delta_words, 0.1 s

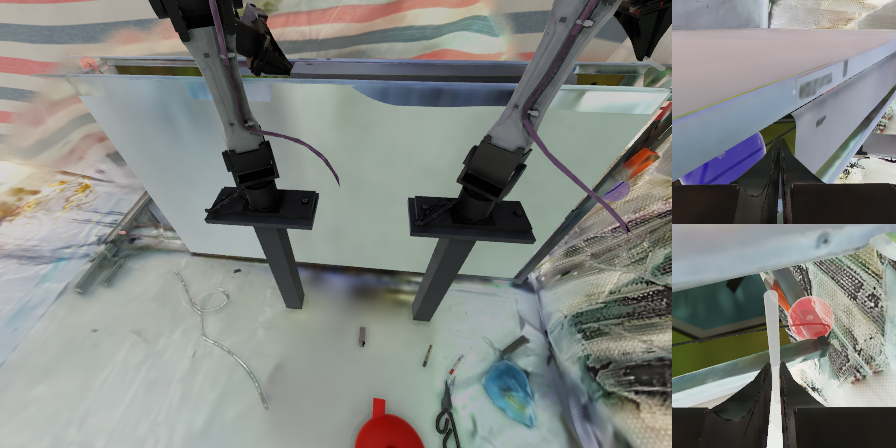R 543 193 558, 32 94 -10, 94 -33 -11, 5. L -102 239 652, 78 53 33, 58 -82 -4, 0. Camera 892, -3 76 65, 100 4 0

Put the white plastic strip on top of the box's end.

R right 0 close 5 L left 3 down 2 away 1 tipleft 1
